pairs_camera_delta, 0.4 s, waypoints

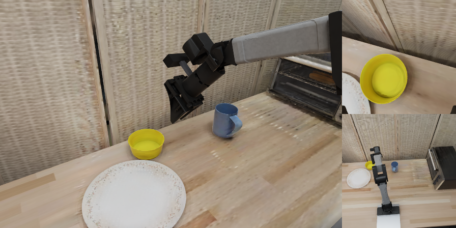R 22 13 694, -61 51 60, 57 -24 79, 42. Camera 497, 2 -85 -52

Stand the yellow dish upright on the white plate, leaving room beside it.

position x=-58 y=+30 z=+69 rotation rx=+1.0 ry=-0.4 rz=+1.2 grip=+5
